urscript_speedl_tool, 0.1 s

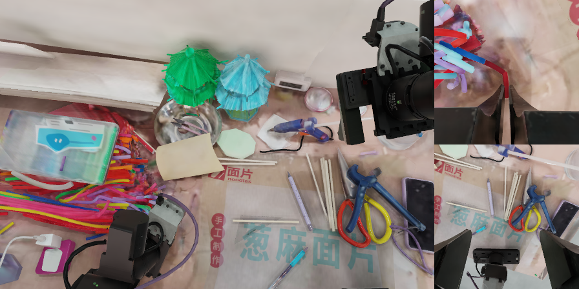R 242 495 251, -11 89 44, 98 2 22, 87. L -121 768 100, 28 82 50, 87 1 -49, 5. Camera 798, 0 91 41, 100 0 0

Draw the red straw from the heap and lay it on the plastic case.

speedl(in_tool([0.000, 0.000, 0.000, 0.00, 0.00, 0.00]), a=5) # right
rq_move(0) # right
speedl(in_tool([-0.047, 0.091, -0.031, 0.00, 0.00, 0.00]), a=5) # left
rq_move(246) # left
